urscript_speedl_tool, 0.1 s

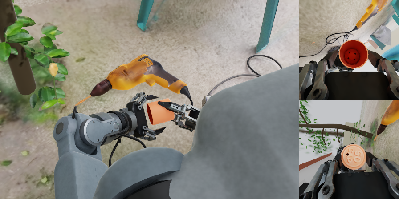R 29 883 548, -94 -15 31, -8 97 21, 59. L 31 898 541, 64 56 53, -24 -51 83, 82. Camera 1084, 0 84 55, 100 0 0

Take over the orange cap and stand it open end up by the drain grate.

speedl(in_tool([0.000, 0.000, 0.000, 0.00, 0.00, 0.00]), a=5) # right
rq_move(144) # right
speedl(in_tool([-0.003, 0.003, -0.002, 0.00, 0.01, 0.03]), a=5) # left
rq_move(145) # left
